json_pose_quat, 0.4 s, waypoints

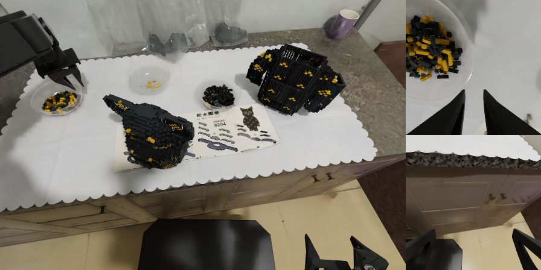R 219 -285 -1, 85 -12 -52, -3 -98 17, 99. L 633 426 87, 2 -1 -100, 59 -81 3, 23. Base. Camera 218 26 502, 50 0 -87, 2 -100 1
{"right": {"position": [0.219, -0.285, -0.001], "rotation": [0.084, 0.870, 0.029, 0.484], "gripper": 0.099}, "left": {"position": [0.633, 0.426, 0.087], "rotation": [0.010, 0.951, 0.308, 0.010], "gripper": 0.023}, "base": [0.000, 0.000, 0.000]}

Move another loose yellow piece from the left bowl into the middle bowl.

{"right": {"rotation": [0.086, 0.867, 0.036, 0.489]}, "left": {"position": [0.620, 0.479, 0.060], "rotation": [-0.007, 0.928, 0.373, 0.010]}, "base": [0.000, 0.000, 0.001]}
